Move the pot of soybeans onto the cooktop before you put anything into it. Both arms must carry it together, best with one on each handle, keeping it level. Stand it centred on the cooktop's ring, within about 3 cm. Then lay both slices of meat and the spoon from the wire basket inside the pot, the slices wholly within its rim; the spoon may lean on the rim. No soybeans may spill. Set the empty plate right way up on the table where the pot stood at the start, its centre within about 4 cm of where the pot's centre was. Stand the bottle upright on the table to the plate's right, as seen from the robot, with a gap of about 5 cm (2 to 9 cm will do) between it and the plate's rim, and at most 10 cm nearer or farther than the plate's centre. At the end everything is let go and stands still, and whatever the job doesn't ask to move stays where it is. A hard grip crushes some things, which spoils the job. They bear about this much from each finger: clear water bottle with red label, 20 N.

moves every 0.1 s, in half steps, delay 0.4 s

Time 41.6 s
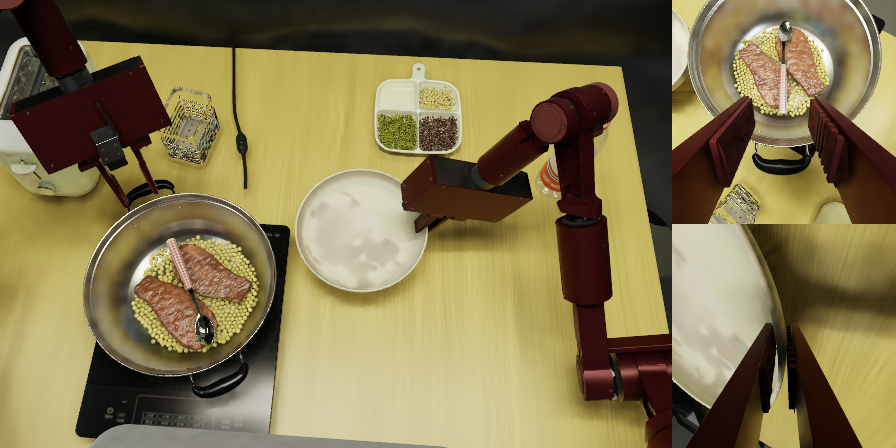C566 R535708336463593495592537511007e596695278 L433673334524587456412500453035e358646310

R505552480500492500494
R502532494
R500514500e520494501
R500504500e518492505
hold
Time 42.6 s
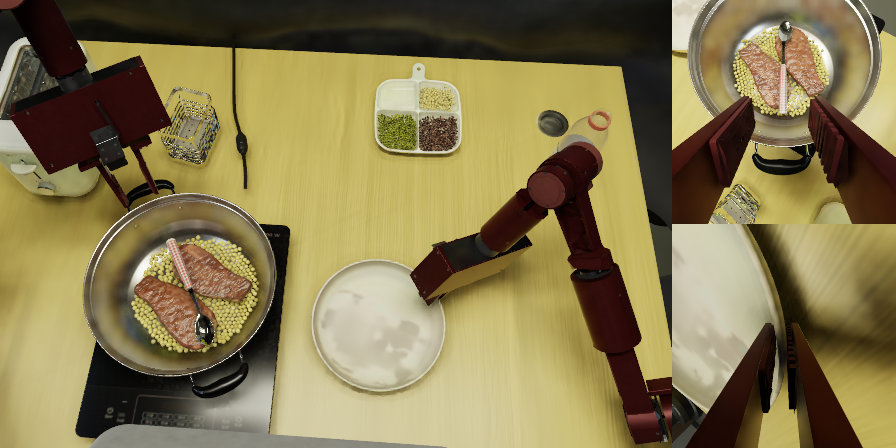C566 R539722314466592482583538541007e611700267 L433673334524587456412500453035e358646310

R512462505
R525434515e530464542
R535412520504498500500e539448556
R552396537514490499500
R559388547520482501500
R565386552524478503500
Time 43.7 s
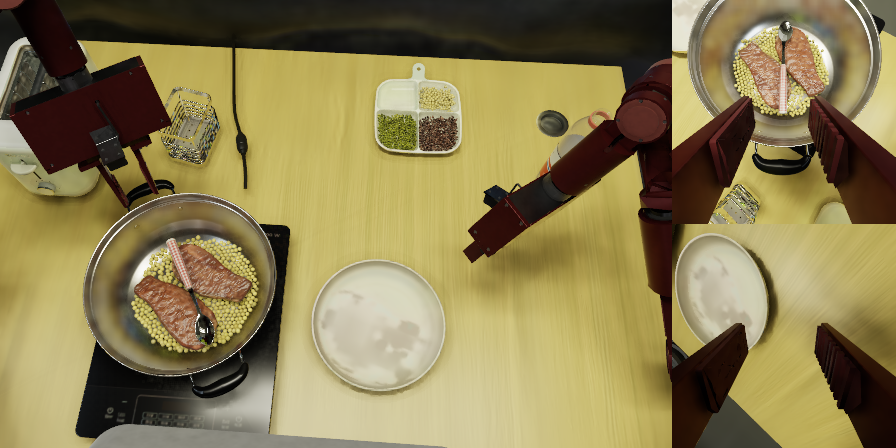C566 R555689325467594492575531559045e622683284 L433673334524587456412500453035e358646310

R599442579535474518500
R605460582535472522500
R603484578531474522500
R596498575527476524500
R573506554517484521500e505510486
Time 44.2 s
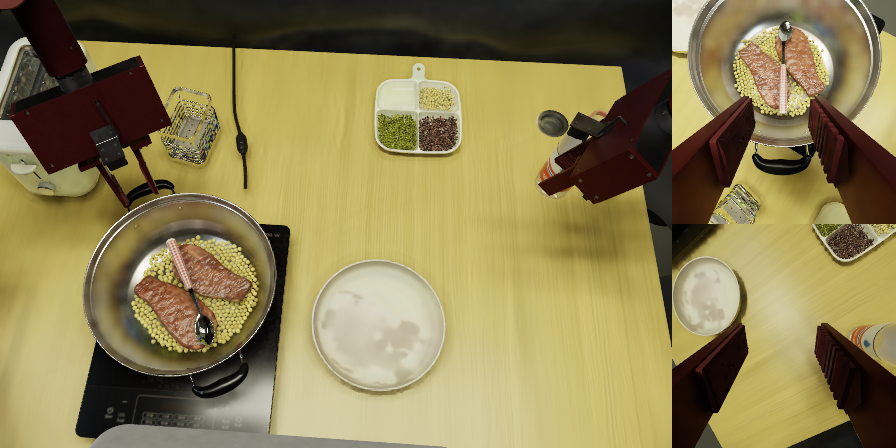C566 R576665343458590511554515583045e638667287 L433673334524587456412500453035e358646310

R550506537511490515500e490510501
R521504519506494508500
R506500506
hold
hold
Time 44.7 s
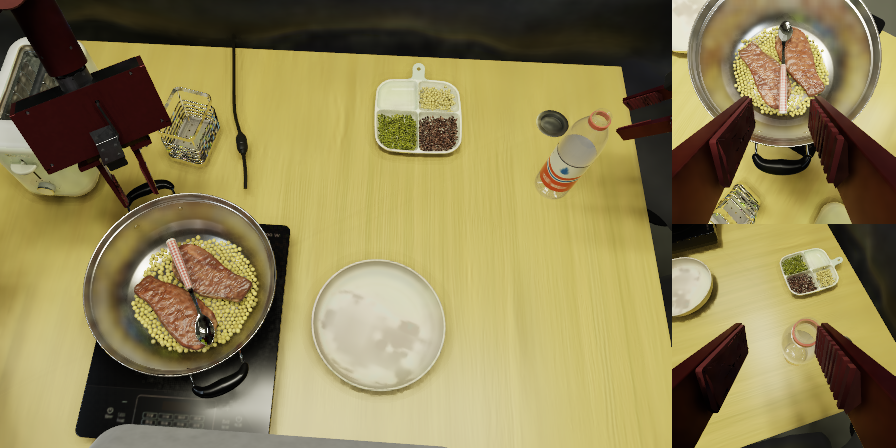C566 R600662361438576521533501594045e648666279 L433673334524587456412500453035e358646310

hold
R503506510
R505514522
R489528525
R473540520
R473536512e468526506
R478528507e466524508
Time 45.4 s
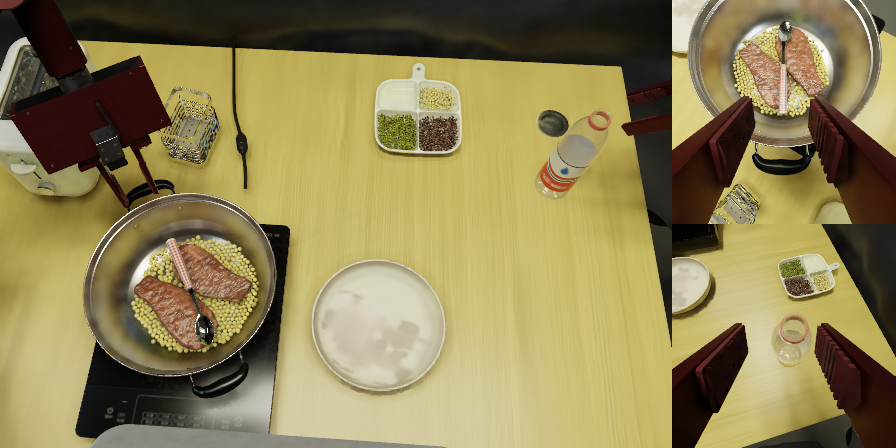C566 R602664364436574521531500595045e647667280 L433673334524587456412500453035e358646310

R482518505
R488514503
R494506502
hold
hold
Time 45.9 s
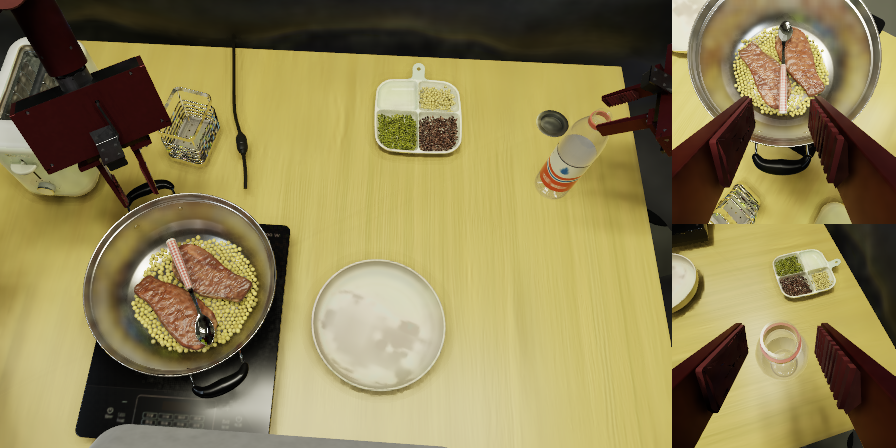C566 R597672368436574521531500595045e642671281 L433673334524587456412500453035e358646310

hold
R502500500500500500495
R500500500500500500495
R500500500500500500495
R500500500500500500495
R500500500500500500495
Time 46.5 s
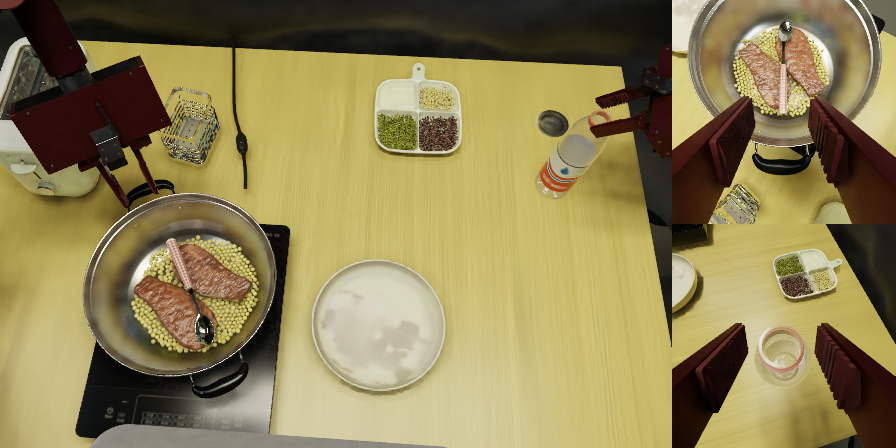C566 R596673368436574521531500595044e641672281 L433673334524587456412500453035e358646310

R500500500500500500495
R500500500500500500495
R500500500500500500495
R500500500500500500495
R500500500500500500495
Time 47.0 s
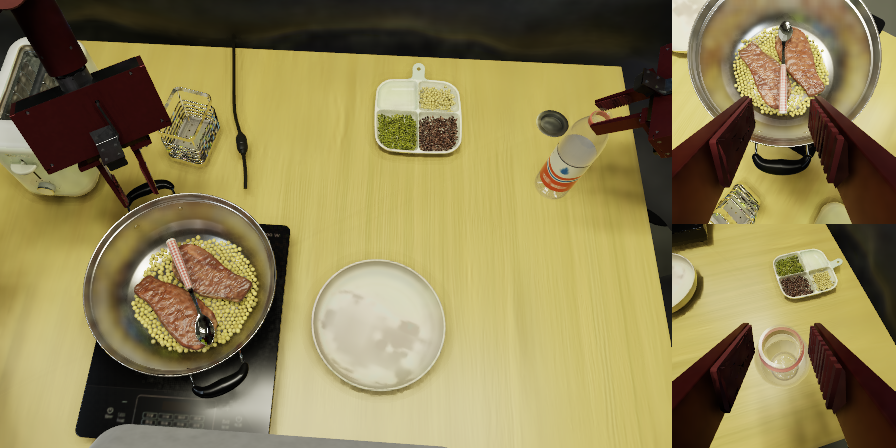C566 R596673368436574521531500595035e641672281 L433673334524587456412500453035e358646310

hold
hold
R500500500500500500508
R500490500
R500480500
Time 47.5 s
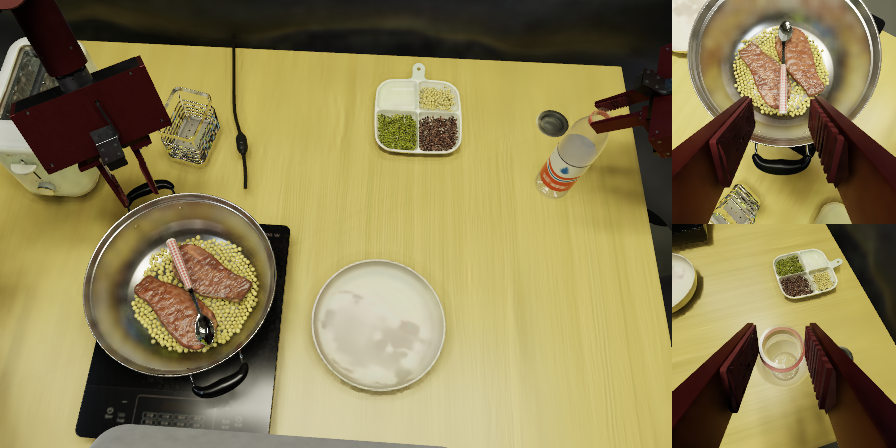C566 R596673368436574521531500595030e641672281 L433673334524587456412500453035e358646310

R500470500
R500466500
R500480500e487494515
R500494500e488500509
hold
hold
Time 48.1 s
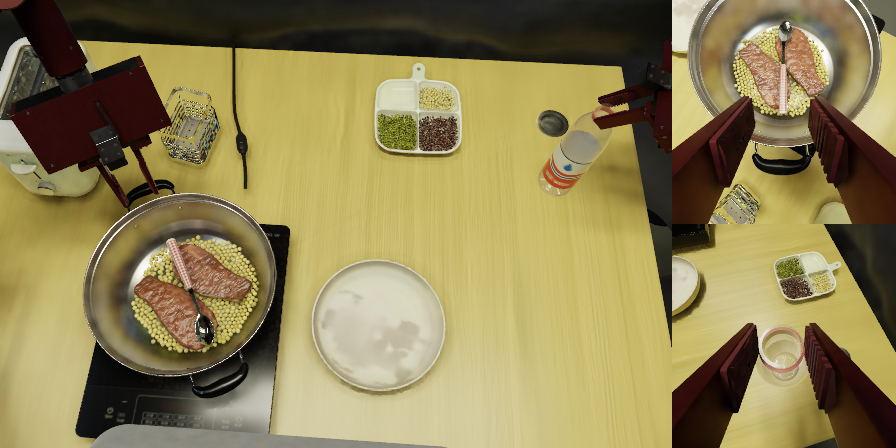C566 R596669368437575521531500595030e641670282 L433673334524587456412500453035e358646310

hold
R491500482
R484500463500496500500
R470500436500492500500
R461500416500490500500
R459502408500490500500
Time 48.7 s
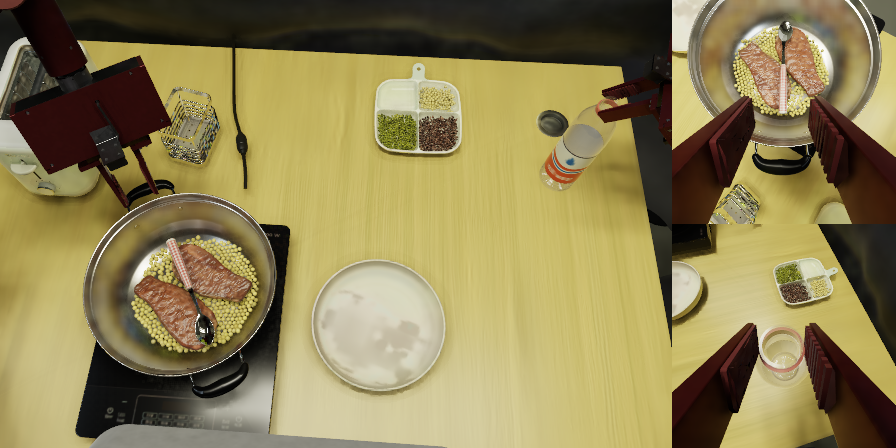C566 R595666367436574521531500595030e639670284 L433673334524587456412500453035e358646310

R457502404500490500500
R455502404500488500500
R457502404500488500500
R456502402500490500500e524516457
R456502402500490500500e531510454
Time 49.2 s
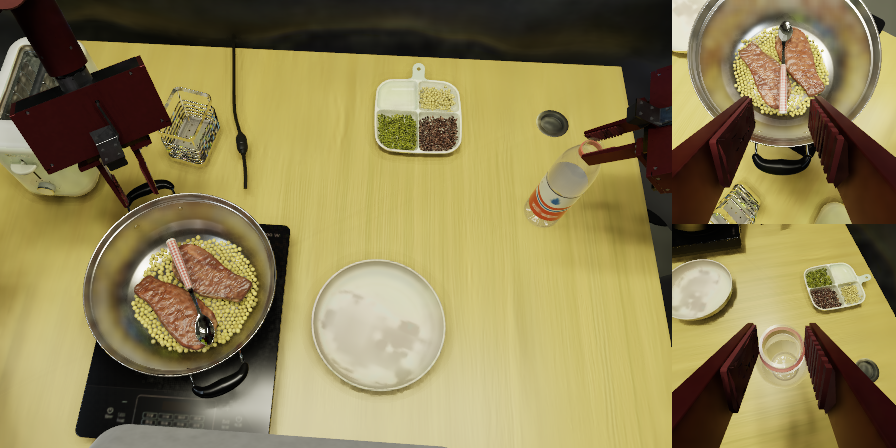C566 R586666348435574516524500597030e639677276 L433673334524587456412500453035e358646310

R459504404500488498500
R457502404500488500500
R457502406500490500500e518508465
R457504408500490500500e524502465
R472520435500492500500
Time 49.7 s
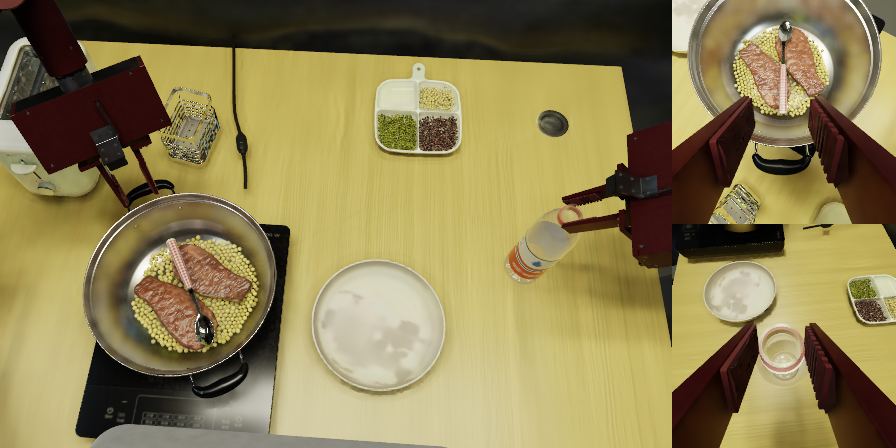C566 R574666323434574510514500599030e642683266 L433673334524587456412500453035e358646310

R484534463
R493532484
R500524496
R500512500e509498489
Re510494497
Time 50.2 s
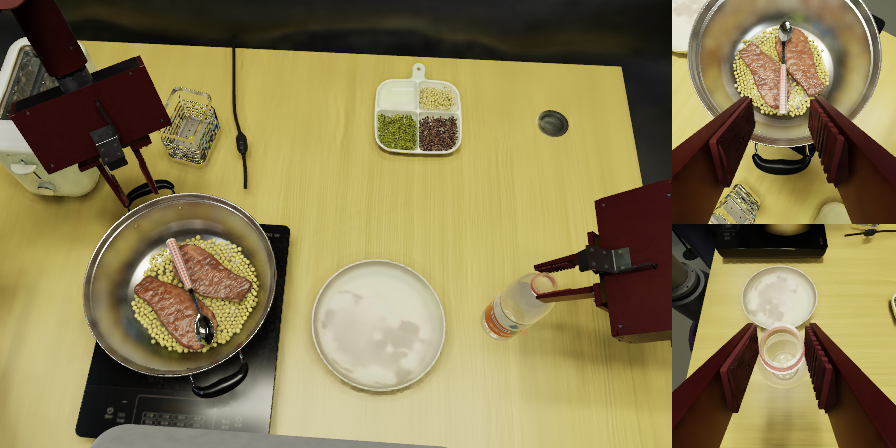C566 R564669302433574504506500600030e645687258 L433673334524587456412500453035e358646310

hold
hold
hold
R500500500500500500530
R502500500500500500530
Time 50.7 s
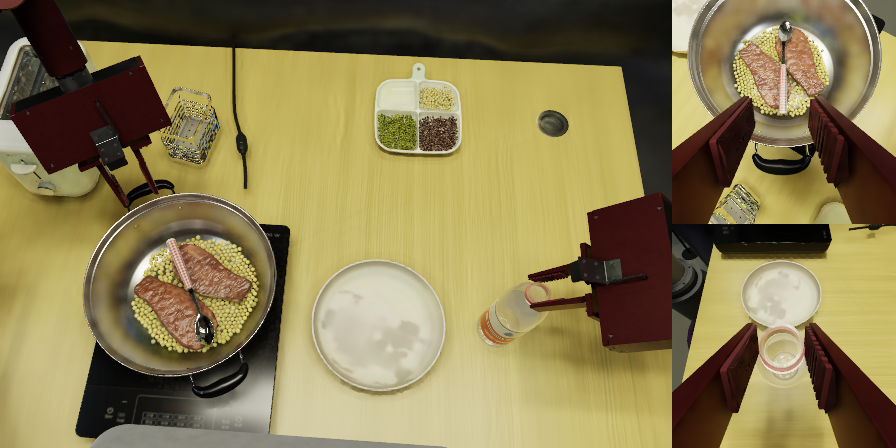C566 R564673301433574505506500600030e646688252 L433673334524587456412500453035e358646310

R514486499500500500511
R524472499
R540454498
R552442497
R546448499e539454512
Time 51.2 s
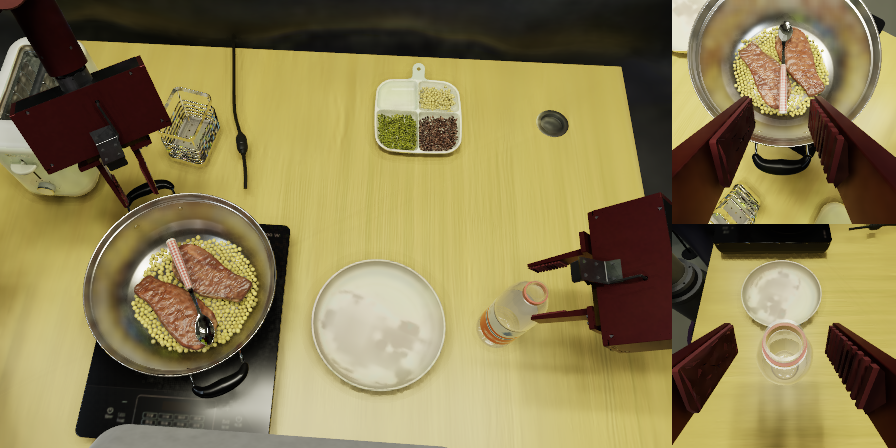C566 R564673300433574504506500600059e647687252 L433673334524587456412500453035e358646310

R538458500e540456504
R522478499
R506494500
hold
hold
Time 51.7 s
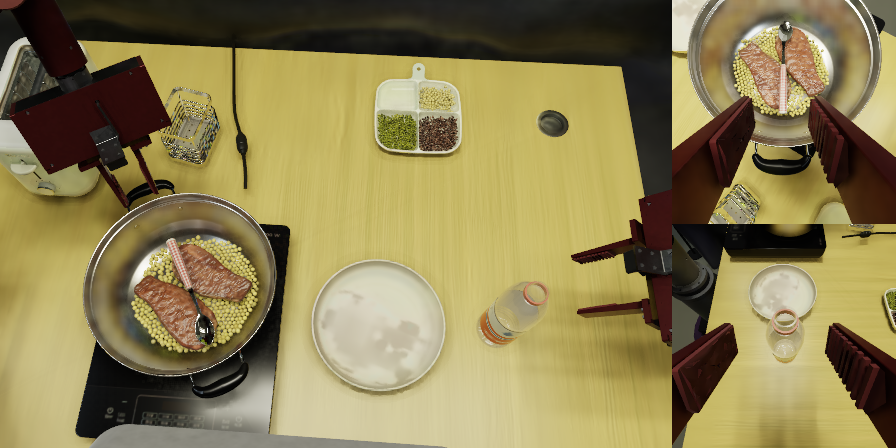C566 R575661300433574504506499600059e652681255 L433673334524587456412500453035e358646310

hold
hold
hold
hold
hold
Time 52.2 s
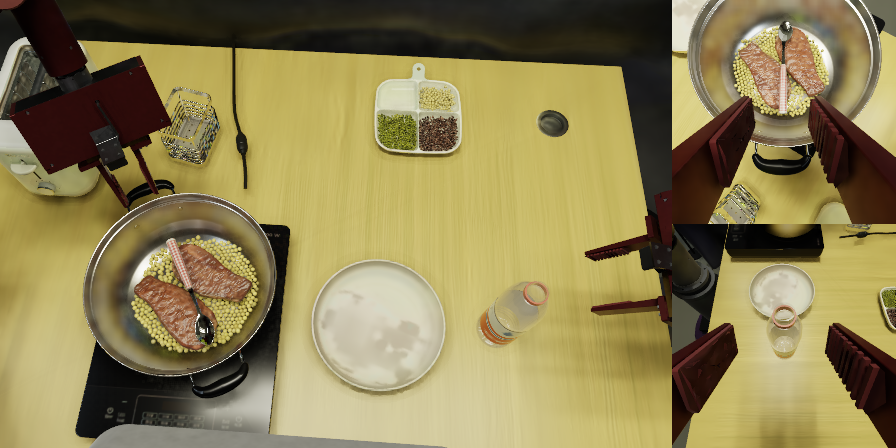C566 R577659300433574505506499600059e655678255 L433673334524587456412500453035e358646310

hold
hold
hold
hold
hold
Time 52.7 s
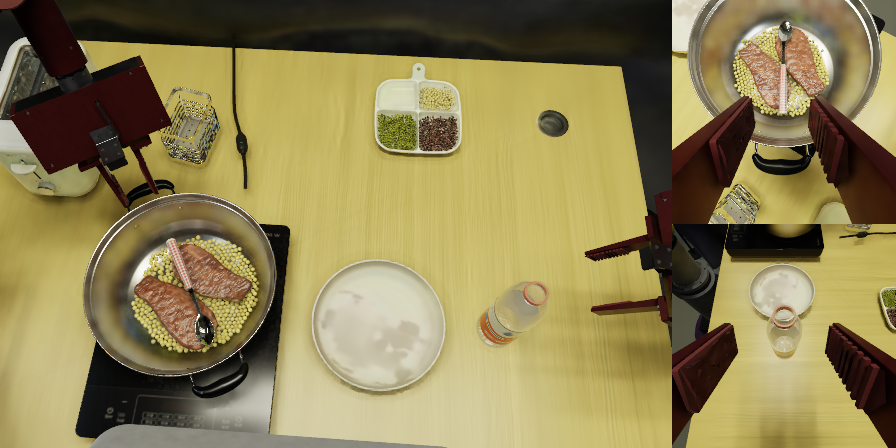C566 R577659300433574505506499600059e655678255 L433673334524587456412500453035e358646310

done
